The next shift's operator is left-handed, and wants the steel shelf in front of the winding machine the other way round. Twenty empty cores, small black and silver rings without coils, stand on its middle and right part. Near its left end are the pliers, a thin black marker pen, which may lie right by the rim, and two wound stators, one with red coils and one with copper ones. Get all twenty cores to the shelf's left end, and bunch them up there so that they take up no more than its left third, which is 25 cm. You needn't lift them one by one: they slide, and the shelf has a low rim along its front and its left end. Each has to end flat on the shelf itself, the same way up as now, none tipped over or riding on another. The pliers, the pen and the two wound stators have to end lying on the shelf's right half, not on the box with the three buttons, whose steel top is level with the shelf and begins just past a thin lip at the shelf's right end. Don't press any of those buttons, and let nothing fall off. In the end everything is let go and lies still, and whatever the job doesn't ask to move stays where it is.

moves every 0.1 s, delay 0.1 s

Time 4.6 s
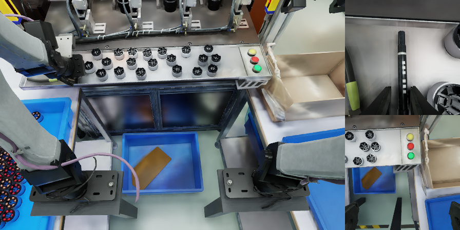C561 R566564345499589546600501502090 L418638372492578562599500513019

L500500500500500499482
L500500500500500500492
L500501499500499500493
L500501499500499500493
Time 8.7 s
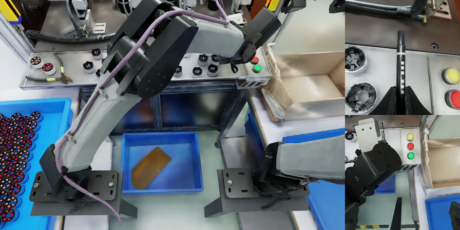C561 R566564345499589546600501502090 L547627383509567574597479507008

hold
hold
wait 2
L505504500
L510509500
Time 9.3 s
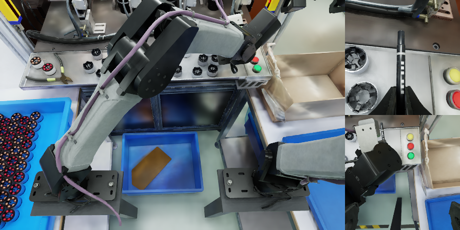C561 R566564345499589546600501502090 L547627383508567574598479508008

L510517499
L506524497
L503522496
L502517498
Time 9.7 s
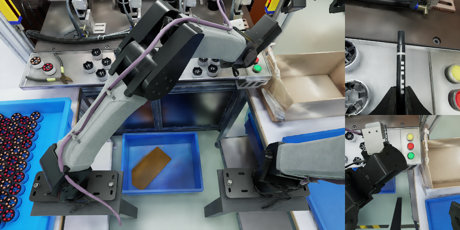C561 R566564345499589546600501502090 L549632383508568573598480508008

L501511496
L501508493500501498493
L500508492494502498493
L501506493488503497493
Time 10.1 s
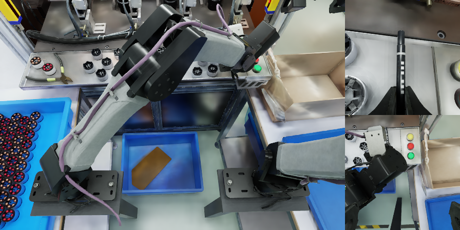C561 R566564345499589546600501502090 L550635383508568573598480508008

L498503495488503498493
L496501495489504499493
L482505495491502503493
L473504496493502507493
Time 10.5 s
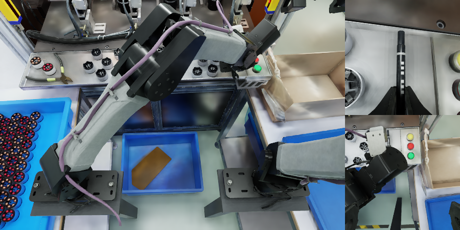C561 R566564345499589546600501502090 L550636381510573567598479507008

L462501495495501510493
L454496495496502513493
L445495495496502515493
L440494496497502515493
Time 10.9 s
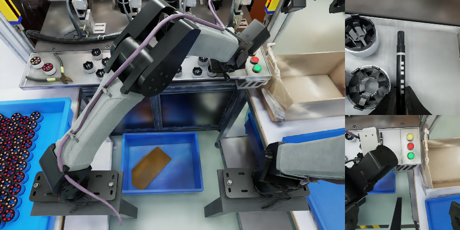C561 R566564345499589546600501502090 L541638380505576564599486508008

L438493496498502513493
L438493496499501511493
L440493496499502508493
L442493496500502505493
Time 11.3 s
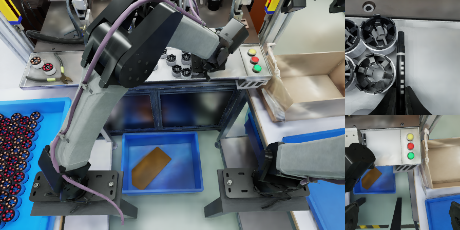C561 R566564345499589546600501502090 L524638379497578563600497509008

L443493497500502503493
L444493498
L447494497499503500493
L447495496499503500493
